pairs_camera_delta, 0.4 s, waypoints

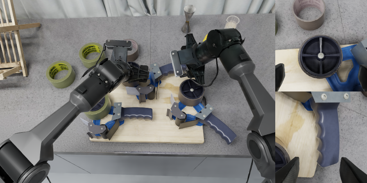R 158 -86 733, -21 16 96, -20 -97 12, 51. L -36 -69 722, 15 -14 98, 99 11 -13, 98. Camera 722, -7 -47 -88

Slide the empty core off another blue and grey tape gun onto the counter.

R: position x=+10 y=-15 z=+0 rotation rx=+2.1 ry=+0.8 rz=-0.5 grip=+1 | L: position x=+0 y=+1 z=+0 rotation rx=-0.1 ry=-0.1 rz=+0.0 grip=-1
